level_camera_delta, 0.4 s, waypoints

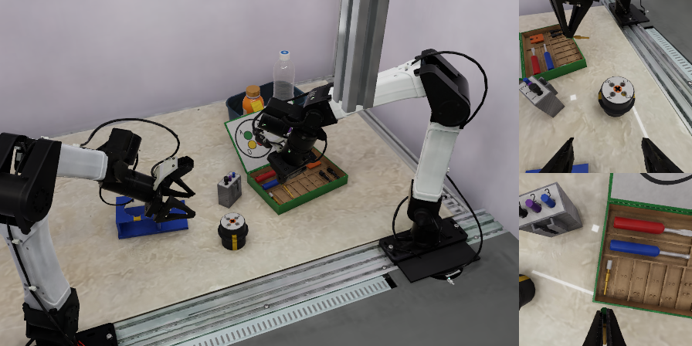R 47 812 947, -26 93 24, 75 4 67, 6. L -160 796 847, 85 53 9, 11 0 -99, 60. Camera 909, 0 64 77, 100 1 0

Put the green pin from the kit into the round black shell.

R451460471536497538494 L501505492499502502500
